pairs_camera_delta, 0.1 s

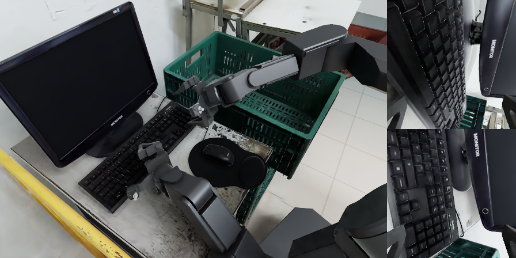R -30 -66 778, -79 26 55, -45 -86 -25, 99. L -133 92 739, -56 -29 77, -25 -83 -49, 100. Camera 677, 0 -67 -75

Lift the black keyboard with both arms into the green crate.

R: position x=-13 y=+29 z=+10 rotation rx=+1.4 ry=-1.6 rz=-2.7 | L: position x=+0 y=-15 z=-11 rotation rx=+1.6 ry=-1.2 rz=+1.6 grip=-1
